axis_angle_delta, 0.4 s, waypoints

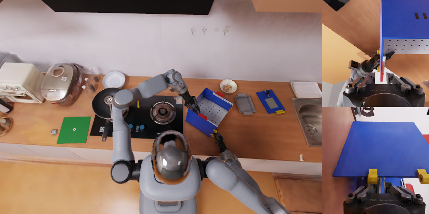R 347 -350 76, 97 23 2, -2 0 100, 15. L 395 -216 231, -50 -58 -64, 76 -65 -1, 24. Camera -138 24 1257, 49 1 -87, -2 -100 -2

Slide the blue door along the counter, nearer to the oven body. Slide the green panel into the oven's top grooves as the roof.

right position: -3.0 -3.6 -0.2; rotation: -0.27 0.80 -0.54 0.2; gripper: 1.9
left position: 0.8 2.8 0.8; rotation: -0.10 0.60 0.79 15.6; gripper: 2.4
